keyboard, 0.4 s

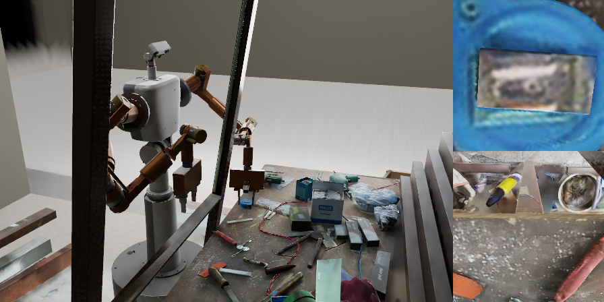R -139 701 1352, 0 100 0, 32 0 95, 84. L 89 855 1663, -4 97 -24, -99 0 14, 53. Camera 875, 0 34 94, 100 0 0

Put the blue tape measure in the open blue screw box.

L> d8 r25 w2 q2 x11
